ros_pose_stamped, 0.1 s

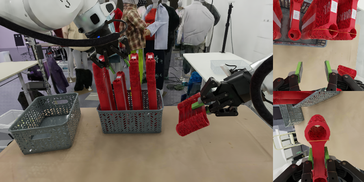R 393 -206 235, 22 76 -61, -9 -61 -79, 18. L 534 39 335, 33 -34 -88, 9 -92 39, 48. Camera -40 -44 507, 90 5 -42, 3 -100 -5
right_pose: {position: {x: 0.3932, y: -0.2061, z: 0.2353}, orientation: {x: -0.893, y: 0.090, z: -0.081, w: 0.433}}
right_gripper: {position: 0.0184}
left_pose: {position: {x: 0.5335, y: 0.0390, z: 0.3355}, orientation: {x: 0.966, y: 0.075, z: 0.156, w: 0.190}}
left_gripper: {position: 0.0482}

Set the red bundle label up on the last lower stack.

right_pose: {position: {x: 0.3942, y: -0.1511, z: 0.2651}, orientation: {x: -0.831, y: 0.106, z: -0.103, w: 0.537}}
right_gripper: {position: 0.0006}
left_pose: {position: {x: 0.5048, y: 0.0559, z: 0.3222}, orientation: {x: 0.936, y: 0.097, z: 0.136, w: 0.310}}
left_gripper: {position: 0.0478}
